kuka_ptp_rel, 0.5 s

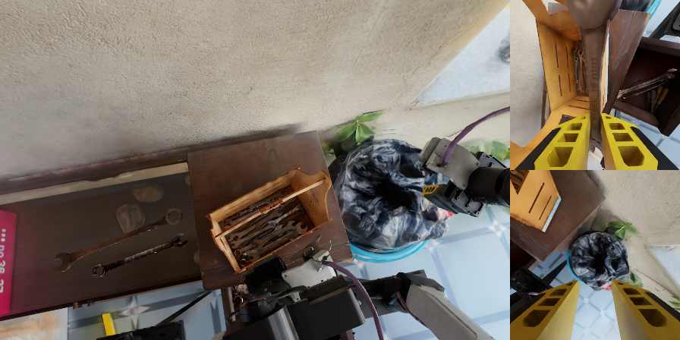R joints -23 68 81 -84 -14 -68, 221 -360 251, 38 11 -92, 70 -69 21, 40. L joints -79 101 103 -83 -20 -3, 120 -20 222, 36 -9 -93, -90 -29 -32, 12. Camera 141 6 758, 31 -6 -95, -19 -98 0

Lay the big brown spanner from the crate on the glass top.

L: PTP_REL {A1 -0.95, A2 -21.74, A3 -21.54, A4 -1.38, A5 2.09, A6 -1.55}
L: GRIP(0.0)
